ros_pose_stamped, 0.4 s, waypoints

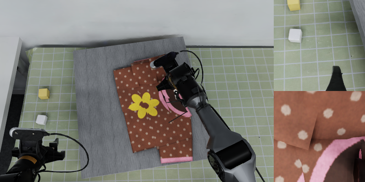R 494 -101 133, 35 -2 -94, 45 -87 18, 12. L 232 302 217, 60 -3 -80, -4 -100 0, 44. Camera 91 23 1005, 38 1 -93, 3 -100 0
right_pose: {position: {x: 0.4938, y: -0.1008, z: 0.1329}, orientation: {x: 0.953, y: 0.244, z: 0.172, w: 0.053}}
right_gripper: {position: 0.0116}
left_pose: {position: {x: 0.2324, y: 0.3017, z: 0.2168}, orientation: {x: 0.948, y: -0.021, z: 0.317, w: 0.009}}
left_gripper: {position: 0.0435}

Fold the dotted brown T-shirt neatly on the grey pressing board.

right_pose: {position: {x: 0.5163, y: -0.0391, z: 0.1365}, orientation: {x: 0.860, y: 0.453, z: 0.217, w: 0.090}}
right_gripper: {position: 0.0000}
left_pose: {position: {x: 0.2324, y: 0.3018, z: 0.2170}, orientation: {x: 0.948, y: -0.021, z: 0.317, w: 0.009}}
left_gripper: {position: 0.0440}
